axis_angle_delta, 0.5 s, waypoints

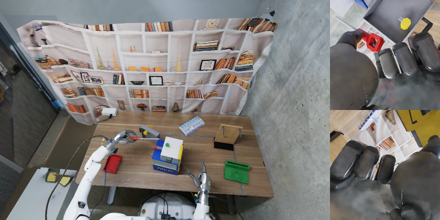R 392 -157 202, 81 53 -27, -57 81 -12, 89, tips -70 -104 237, -69 -212 237, -21 -135 138, -1 -137 134, 13 -143 127. L 561 252 280, -1 -92 -38, 97 8 -24, 14, tips -59 153 215, -60 177 215, -33 154 123, -15 157 118, 1 164 112. Camera -62 9 1343, 64 3 -77, 4 -100 -1

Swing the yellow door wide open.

right position: -0.9 -0.7 -2.5; rotation: 0.88 0.45 -0.17 7.1; gripper: 9.5; thumb: -0.1 0.2 -0.1; index: -0.1 -0.2 -0.1
left position: -0.6 4.7 -5.1; rotation: 0.83 0.21 -0.52 9.7; gripper: 0.0
